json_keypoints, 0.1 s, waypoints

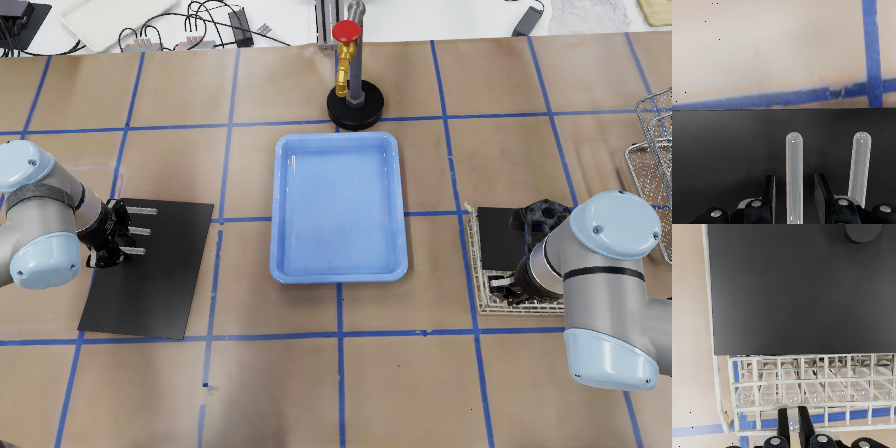R 354 -298 83, 0 0 -100, -5 -100 0, 10. L 489 418 18, 0 0 -100, 99 -11 0, 31. Camera 176 -17 806, 41 2 -91, -2 -100 -3
{"right": {"points": [353.3, -298.1, 203.2, 354.4, -283.3, 83.2, 352.8, -313.5, 83.2]}, "left": {"points": [489.7, 417.4, 138.0, 514.7, 414.8, 17.9, 464.3, 420.3, 18.0]}}

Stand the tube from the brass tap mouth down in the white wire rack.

{"right": {"points": [355.3, -297.4, 220.3, 356.9, -272.8, 100.2, 354.2, -322.7, 100.4]}, "left": {"points": [489.6, 417.7, 138.0, 499.4, 416.5, 18.0, 479.4, 418.7, 18.0]}}
